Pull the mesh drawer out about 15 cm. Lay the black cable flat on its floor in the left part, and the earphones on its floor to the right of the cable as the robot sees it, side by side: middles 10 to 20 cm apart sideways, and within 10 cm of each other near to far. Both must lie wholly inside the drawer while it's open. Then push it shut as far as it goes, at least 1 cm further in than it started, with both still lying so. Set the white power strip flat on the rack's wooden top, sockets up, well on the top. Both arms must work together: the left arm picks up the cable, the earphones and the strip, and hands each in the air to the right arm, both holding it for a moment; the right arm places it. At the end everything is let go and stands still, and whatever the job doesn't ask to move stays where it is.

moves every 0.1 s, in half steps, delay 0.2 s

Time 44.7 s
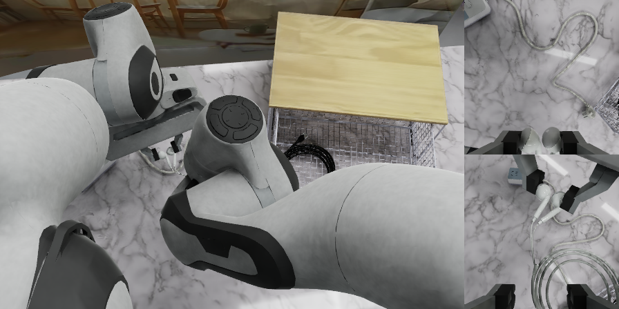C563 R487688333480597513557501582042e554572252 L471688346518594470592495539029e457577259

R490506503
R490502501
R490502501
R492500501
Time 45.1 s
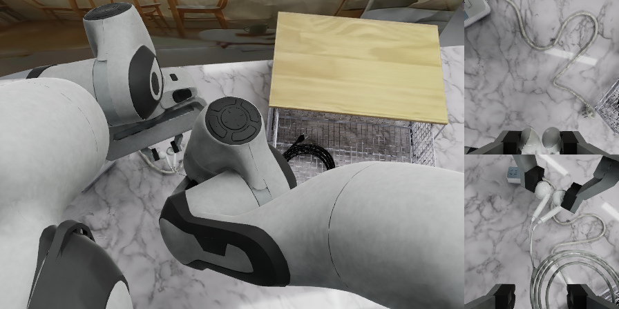C563 R487689333480597513557501582042e553573252 L471688346518594470592495539029e457577260

R492500501504500504460
R494500499504500502460
R496502498502500502475
R496500496502500500482
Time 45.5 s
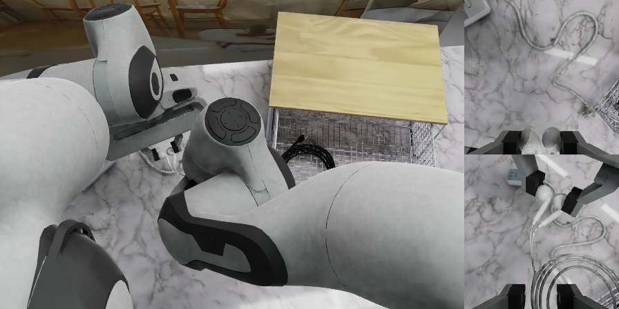C563 R486689334479597514557500582018e553573253 L471688347518594470592495539029e457577260

R496500496502500500482
R498500496500500500482
R498500496
R498500496
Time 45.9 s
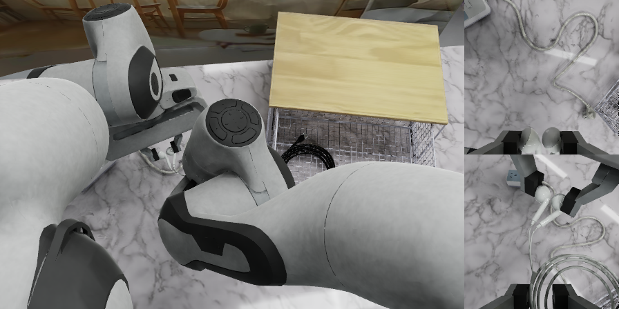C563 R486689334479597515557500582018e553573253 L471688347518594470592495539029e457577260

R498500496
R498500496
R498500496
R498500496
R498500496
R498500496
R498500496
R498500496
R498500496
R498498496
hold
L502498502500500500527
L502498502500500500527
L502498502500500500526
R504498502 L500500502500500500506
R511498509 L496500502
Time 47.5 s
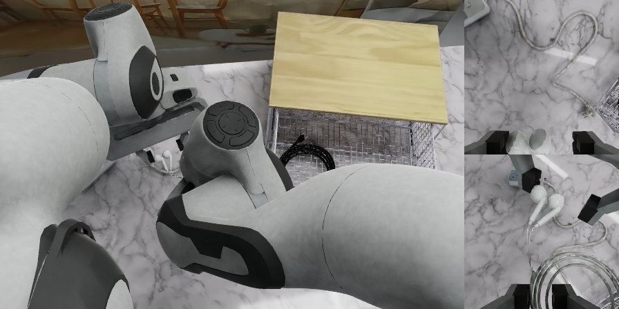C563 R484690332479597514557500582017e553573253 L471688347518594470592495539059e457577260

R509498509
R507498507
R507498507
R507498507
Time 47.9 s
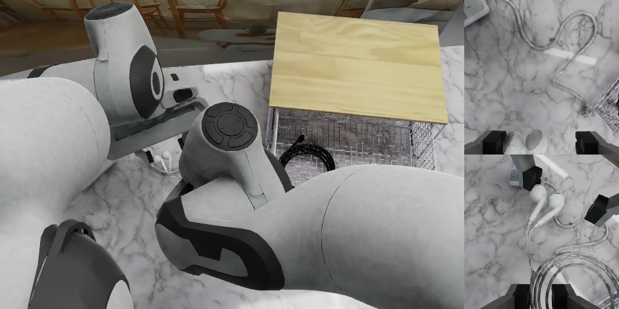C563 R485690332479597514557500582017e553573253 L471688347518594470592495539054e457577260

R507498507 L496498500
R505498507 L496496500
R514498505500502500490 L494488503
R524496506500506500490 L491480505
R549496509498516500490 L487472507
R575496509496528500490 L481468508500502500500
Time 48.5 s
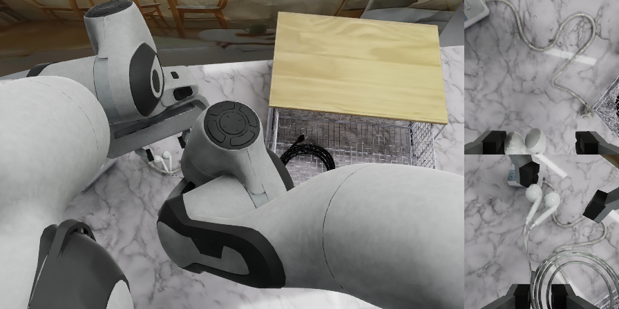C563 R486690333479597514558500581016e553573253 L471687348518594470592495539054e457577260

R596494505496536498490 L475470508500506500500
R608490502496540498490 L469474507500508502500
R601486495496536498490 L465478507502512502500
R601484493496536498490 L459486506502516504521
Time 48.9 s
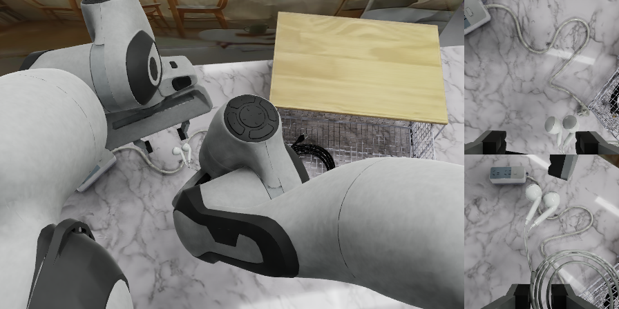C563 R497691337482597515570502572016e556572252 L471683350519594470592494538054e457577260

R601484493494536497490 L451494506502520504521
R595486493494536497490 L449498505501520506511
R597486495496536498490 L445508507499524506500
R599488495496538498490 L443516509499528506500
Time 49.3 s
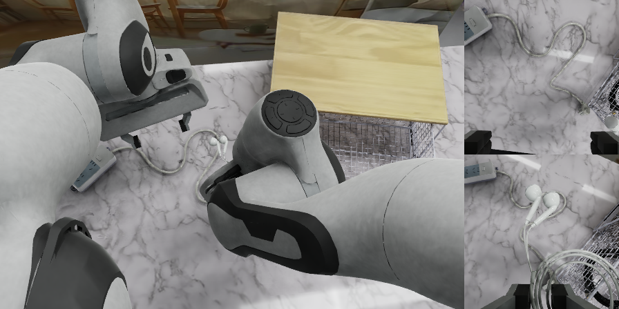C563 R511690338486598515582503557016e561571249 L468680351517594470594493532077e457577260

R593488495496534498490 L445522511499528506500
R597488495496536498490 L443528513499530506500
R599488495496536498490 L443532513499530506500
R593488495496536498490 L443532513501530506500
